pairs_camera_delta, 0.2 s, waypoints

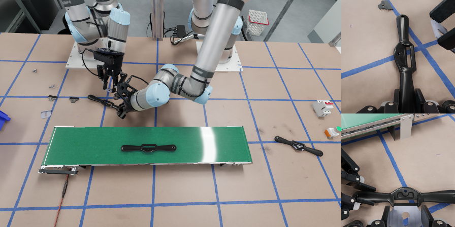R -281 -114 779, -28 88 38, -93 -35 13, 43. L -237 -26 799, -66 13 74, 38 -79 48, 25. Camera 706, 6 -50 -86

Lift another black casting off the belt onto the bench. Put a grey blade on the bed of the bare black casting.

R: position x=-6 y=+13 z=+0 rotation rx=-0.3 ry=+0.6 rz=-1.9 grip=-40 | L: position x=+0 y=+0 z=+0 rotation rx=-0.1 ry=+0.0 rz=+0.0 grip=-25
